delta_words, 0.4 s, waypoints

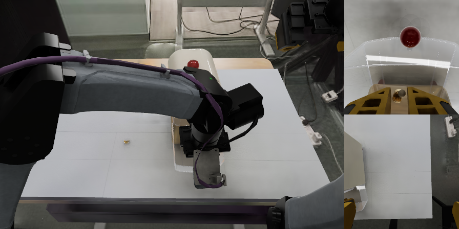R 256 245 394, 2 89 46, 100 -1 -3, 93. L 65 495 333, 4 95 29, -100 5 -5, 12. Camera 559, -1 74 67, 100 1 0

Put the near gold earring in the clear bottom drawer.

R right 0 L left 7 down 22 away 4 tipleft 3 close 12
